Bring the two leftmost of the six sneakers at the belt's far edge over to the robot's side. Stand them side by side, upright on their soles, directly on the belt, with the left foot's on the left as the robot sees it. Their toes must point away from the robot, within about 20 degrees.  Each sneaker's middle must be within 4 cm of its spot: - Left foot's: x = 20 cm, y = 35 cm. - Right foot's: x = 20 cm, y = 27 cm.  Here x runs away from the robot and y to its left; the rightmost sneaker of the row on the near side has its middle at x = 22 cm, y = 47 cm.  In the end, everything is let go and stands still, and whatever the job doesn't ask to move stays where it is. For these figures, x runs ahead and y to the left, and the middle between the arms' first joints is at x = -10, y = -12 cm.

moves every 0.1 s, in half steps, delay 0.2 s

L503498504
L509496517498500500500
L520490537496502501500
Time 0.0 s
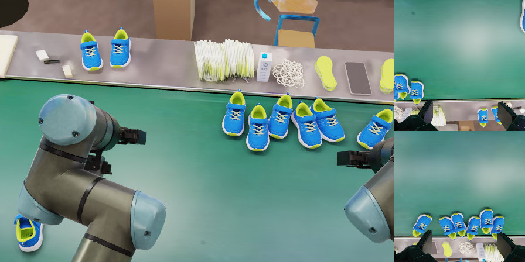C556 R594699362501589546400498507088 L460696376504588548401499511087

L532486560492502503500
L545486578490502504500
L556490597488502504500
L567498615488504504500
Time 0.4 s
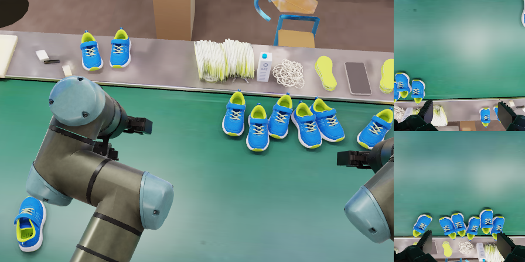C556 R594699362501589546400498507088 L465694386503589545401498512087

L577508632487504506500
L587524644485504506500
L595540655483504507500
L602562662483504507500
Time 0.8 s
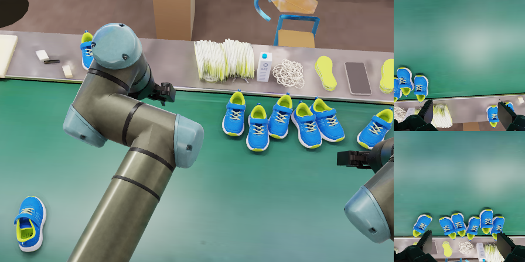C556 R594699362501589546400498507088 L478695408501593537401495514087

L609582665481506507500
L611606663481506507500
L610624657481506507500
L610646647483504507500
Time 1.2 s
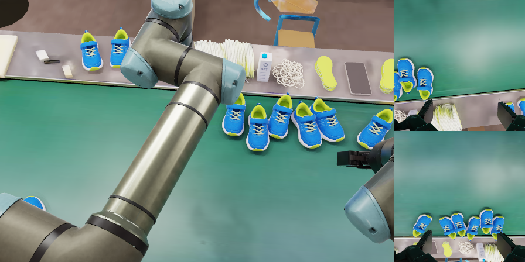C556 R594699362501589546400498507088 L497708438498596526402493518087

L606660635483504509500
L600674620483504509500
L589678603483504509500
L578678587485504506500
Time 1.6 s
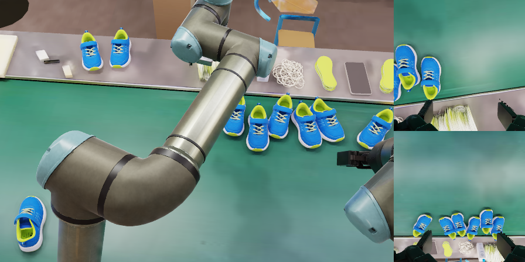C556 R594699362501589546400498507088 L516736463494599516403490521087

L570672570487504506500
L559660553488502504500
L549644541489502506500
L537618529490502504500
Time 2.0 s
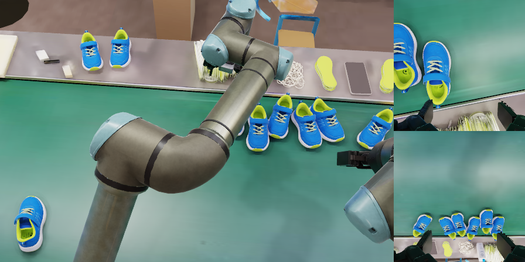C556 R594699362501589546400498507088 L529767477490599508404488524087

L527588518492502503500
L516556510
L509526505
L504508501
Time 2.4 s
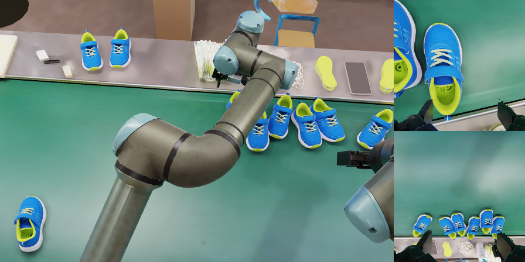C556 R594699362501589546400498507088 L534784481488599503404488526087

hold
hold
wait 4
L497508494500502500460
L495514493500502500460
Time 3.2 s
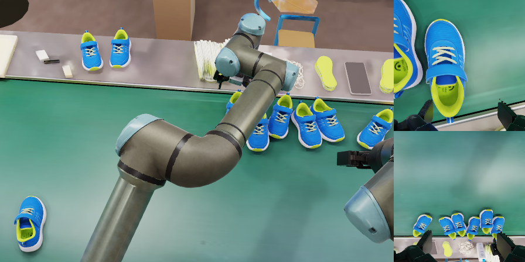C556 R594699362501589546400498507088 L535785481488599503404488526087

L494516491500502500460
L497510496502500500461
L500510498502500500477
L500510500500500500486
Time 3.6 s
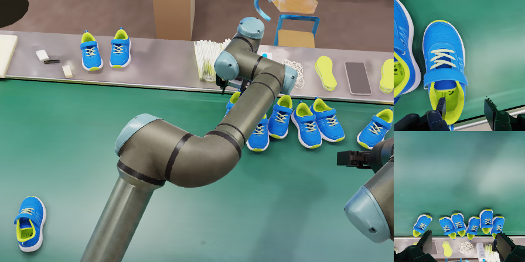C556 R594699362501589546400498507088 L534788480488599503404488527047

L500508500
L498512500
L498512500
L498512500
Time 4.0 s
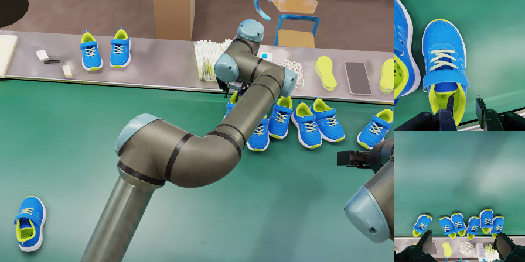C556 R594699362501589546400498507088 L534790480488599503404488527033

L498510498
L498510498
L498510500
L498508500
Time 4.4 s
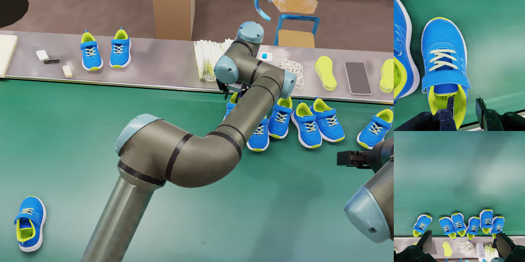C556 R594699362501589546400498507088 L534792480488599503404488527033

L498508500
L498506500
L498506500
L498506500
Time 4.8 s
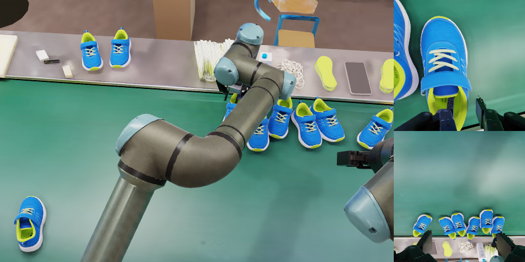C556 R594699362501589546400498507088 L534793480488599503404488527033

L498508500
L498508500
L498508500
L498506498
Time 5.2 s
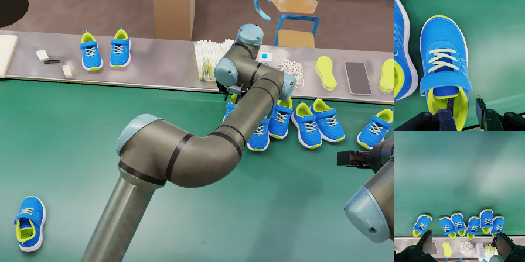C556 R594699362501589546400498507088 L534794480488599503404488527033

L498506498
L498508498
hold
hold
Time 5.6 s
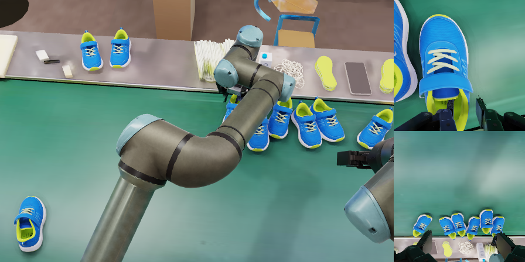C556 R594699362501589546400498507088 L534795480488599503404488527033

hold
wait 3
L498500500500500500467
L498498502500500500467
L500498502500500500468
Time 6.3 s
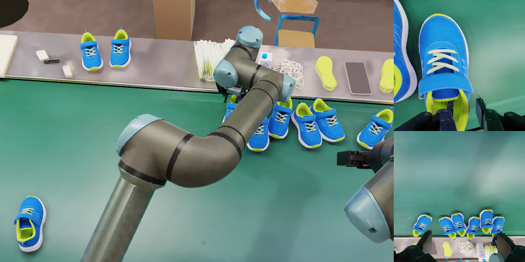C556 R594699362501589546400498507088 L534796480488599503404488527033

L500496500502500500483
L500454500502500500493
L500412500500500500493
L502376502500500500493
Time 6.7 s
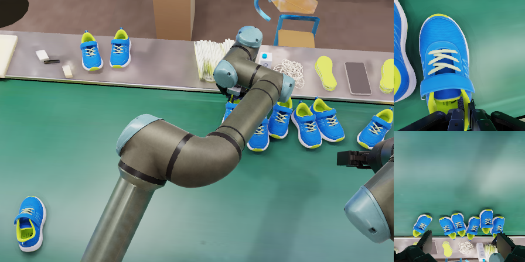C556 R594699362501589546400498507088 L533795480488599503404488526007

L502372502
L502416502
L502460502
L502492500
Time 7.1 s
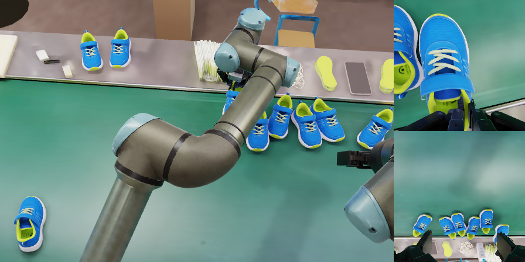C556 R594699362501589546400498507088 L534775480488599503404488527007

L502494502
L502494500
L502492502
L500496500
L502494502
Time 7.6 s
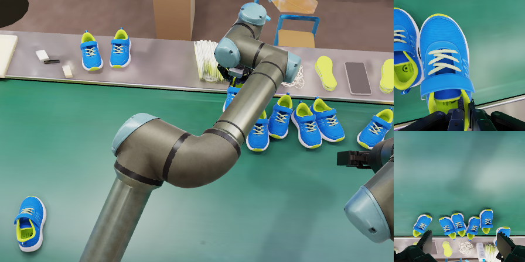C556 R594699362501589546400498507088 L534775480488599503404488527007

L502496500
L502494500
L500494500
L502494500
L502494500
L502494500
L502492502
L502492502
L502492502
hold
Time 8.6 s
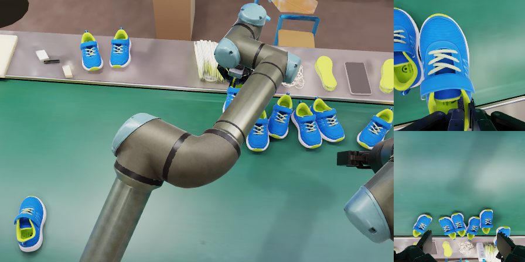C556 R594699362501589546400498507088 L534775480488599503404488526007

L500496500
L500496500
L500496500
L502494500
L502494500
L500496500
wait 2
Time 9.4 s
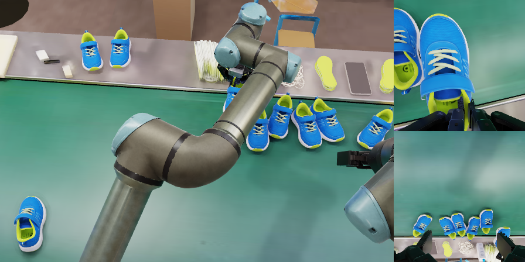C556 R594699362501589546400498507088 L534774480488599503404488526007

hold
L498498500
L492498499500494500493
L481496497500488500493
L469496493502480498493
L458494488502476498493
L449494486502470498493
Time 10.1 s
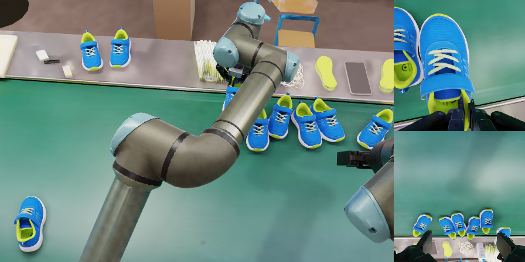C556 R594699362501589546400498507088 L531774479488599503403488521007

L441492483502464498493
L434492478501458496493
L425490473501452496493
L418492466501448496493
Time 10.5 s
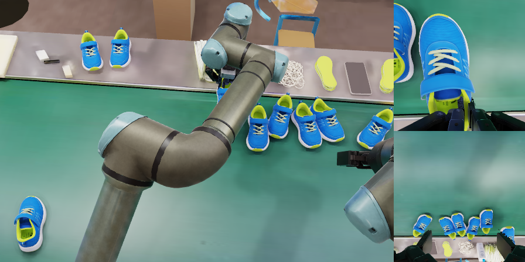C556 R594699362501589546400498507088 L521773476489599502401489499007

L411492459501444496493
L407494452503440495493
L404494444503438495493
L401498435501434496493
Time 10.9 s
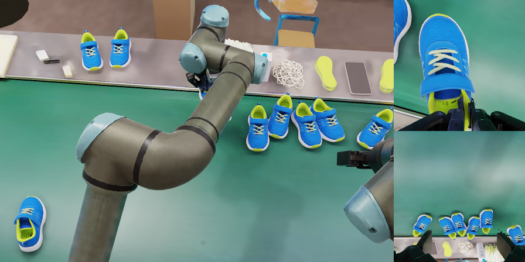C556 R594699362501589546400498507088 L505771469492600499406492466007

L397498427501432496493
L396502421501428496493
L397504413501428496493
L396506405499426496493
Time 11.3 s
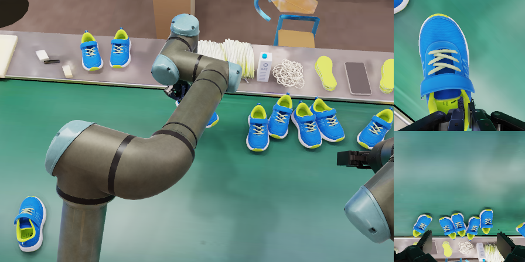C556 R594699362501589546400498507088 L487771456495600498429495430007

L399508396499426496493
L402512390499424496493
L409516383499424496493
L412518376499422496493
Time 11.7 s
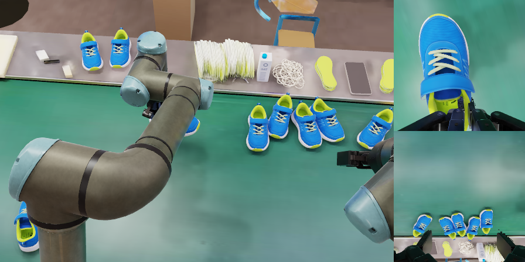C556 R594699362501589546400498507088 L469773438498600496468496405007

L417522373499424496493
L423524370497424496493
L431526369497426496493
L438528366497428496493
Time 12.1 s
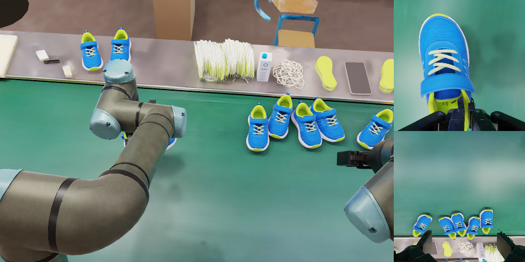C556 R594699362501589546400498507088 L453776415503600496516496401007

L445530367498430498493
L451532368496432499493
L458532373495434497493
L464534376497438496493
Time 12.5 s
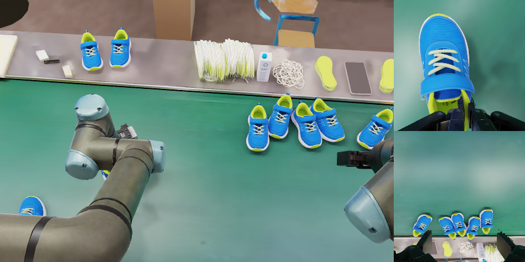C556 R594699362501589546400498507088 L443782391506600496557493418007

L470534383497442496493
L476534388496446499493
L480532396495450497493
L485530405496454499493
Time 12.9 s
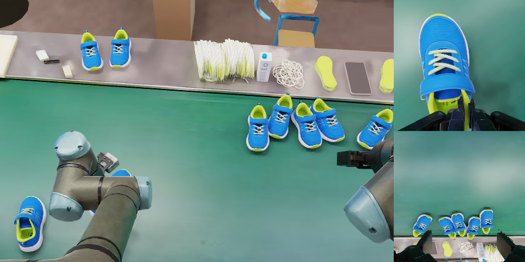C556 R594699362501589546400498507088 L437788369509600497583491445007

L489526417498458498493
L492524426498464498493
L494522438498470498493
L496518452498476498493
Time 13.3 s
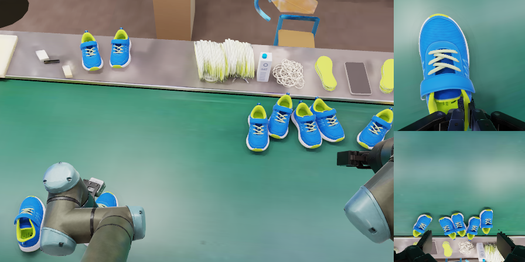C556 R594699362501589546400498507088 L434793353511599497594489469007

L499512466498482498493
L501506478500490498493
L500504490
hold
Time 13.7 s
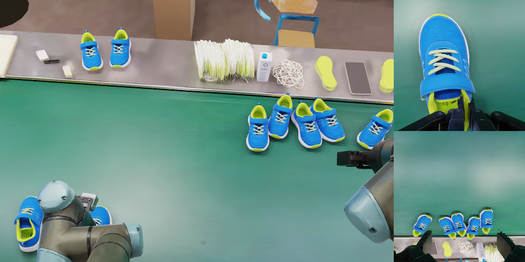C556 R594699362501589546400498507088 L434795346512599498597488481007

hold
hold
hold
L500500500500500500526
L500498500500500500526
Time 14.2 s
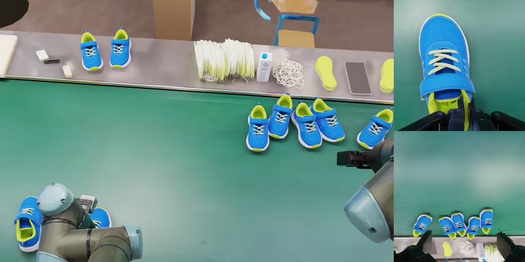C556 R594699362501589546400498507088 L434795346512599498597488481007

L500498500500500500526
L500498500500500500515
L500464502
L500430502
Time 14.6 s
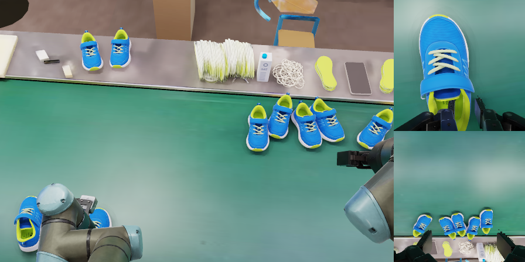C556 R594699362501589546400498507088 L434795346512599498597488481033

L500404502
L500406500
L500440500
L500474500
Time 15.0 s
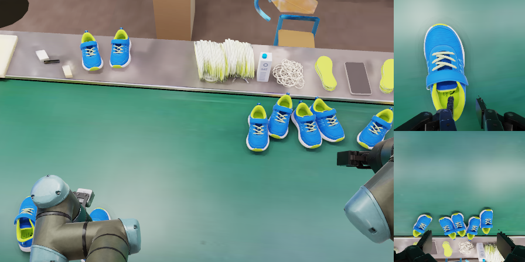C556 R594699362501589546400498507088 L434781346512599498597488481033

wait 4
L501500504
L502496512500506500500
L504488526500514500500
L507480541502522502500
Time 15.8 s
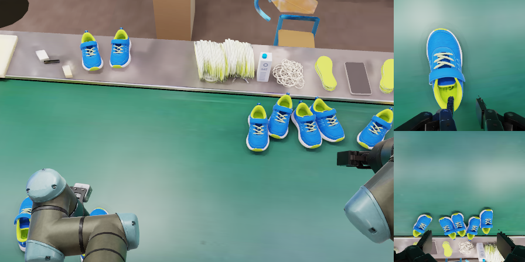C556 R594699362501589546400498507088 L434778346512599498597488481033

L509476555502528502500
L513474567502536502500
L519470580502544502500
L524468589504548501500
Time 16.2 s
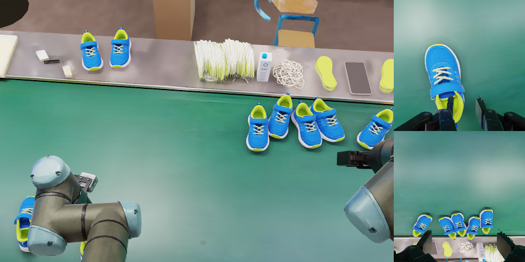C556 R594699362501589546400498507088 L435774355511599497593489465033

L530466601504554501500
L535466610504558501500
L543468617505564503500
L552470623505566503500
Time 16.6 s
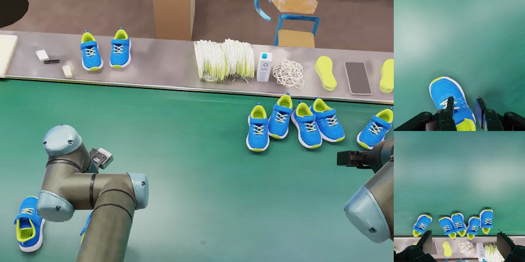C556 R594699362501589546400498507088 L441768373509599496576490436033

L561472628504570501500
L569476633502574502500
L580480633502576502500
L590486632503578504500
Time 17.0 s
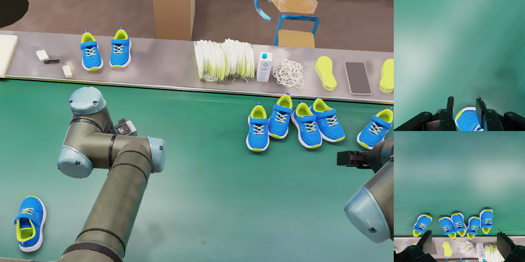C556 R594699362501589546400498507088 L451763395506600496542493410033

L597490630504578501500
L605496627502580502500
L613502624502582502500
L622508619503582504500
